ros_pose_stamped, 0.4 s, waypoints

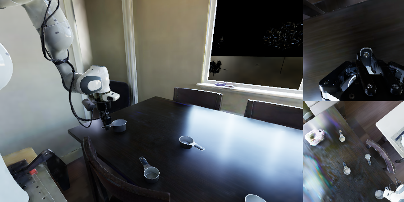R 466 268 59, 0 0 -100, 25 97 0, 26. Camera 69 -423 478, 71 62 -33, 65 -76 -1
pose: {position: {x: 0.4665, y: 0.2678, z: 0.0589}, orientation: {x: -0.128, y: -0.992, z: -0.001, w: 0.001}}
gripper: {position: 0.0259}

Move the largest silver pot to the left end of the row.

pose: {position: {x: 0.4678, y: 0.2675, z: 0.0388}, orientation: {x: -0.128, y: -0.992, z: 0.000, w: 0.001}}
gripper: {position: 0.0045}
